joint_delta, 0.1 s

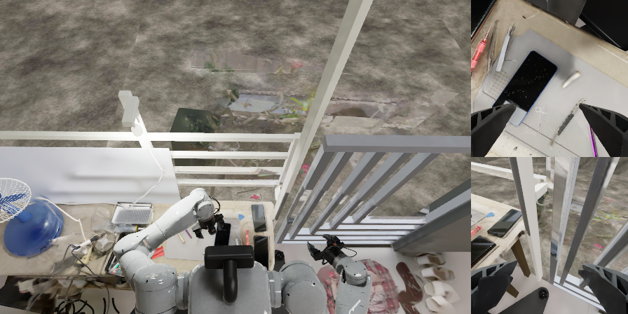R joints -138 -67 129 -103 17 6 49, 248 -406 146, 74 31 -60, 39 -92 -1, 79. L joints 53 -57 -27 -94 30 -14 -89, 306 81 108, -21 -11 -97, -43 90 0, 79. Camera -107 4 1465, 52 -3 -85, -2 -100 2

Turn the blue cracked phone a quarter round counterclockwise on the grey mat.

L462451587532556418533500
